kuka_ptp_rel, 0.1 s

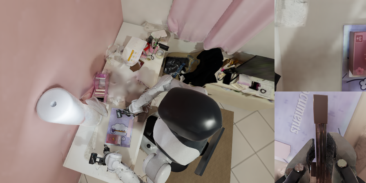R joints -30 -74 7 -94 -38 29 64, 377 88 74, 30 35 -89, 75 -66 0, 14. L joints 114 -56 -114 -131 55 34 -74, 309 457 150, 47 27 -84, 47 -88 -2, 119. Camera 202 148 1249, 17 -24 -96, -80 -60 0

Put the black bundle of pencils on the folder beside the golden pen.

R: PTP_REL {A1 -0.24, A2 -3.38, A3 -0.25, A4 2.52, A5 -0.77, A6 3.19, A7 0.37}
R: GRIP(0.0)
L: GRIP(119.2)
